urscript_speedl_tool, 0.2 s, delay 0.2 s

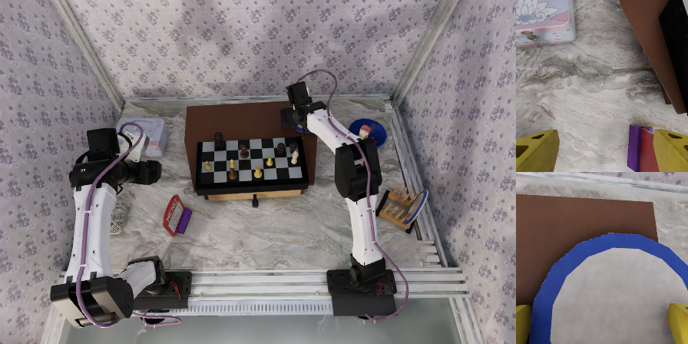R 147 863 734, 8 77 64, 99 -13 3, 87. L -331 740 443, 9 82 56, 99 0 -14, 59. Camera 974, -1 86 50, 100 1 0

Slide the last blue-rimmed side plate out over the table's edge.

speedl(in_tool([0.003, -0.002, 0.001, 0.00, 0.00, 0.00]), a=5) # right
rq_move(14) # right
speedl(in_tool([0.000, 0.000, 0.000, 0.00, 0.00, 0.00]), a=5) # left
rq_move(90) # left
